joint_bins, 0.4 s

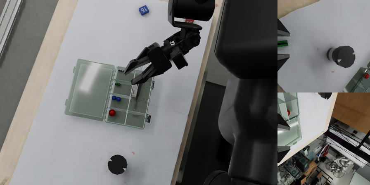R joints -50 -48 123 -104 -14 -10 -49, 276 -41 151, 65 71 -26, 72 -46 52, 31. L joints 51 90 -32 -116 49 -11 21, 126 337 82, 41 -27 -87, -56 -83 0, 33. Camera 176 216 1103, 7 -22 -97, -96 -29 0

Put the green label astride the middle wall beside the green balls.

125 130 129 147 182 121 125 75 128 128 128 128 128 128 128 82
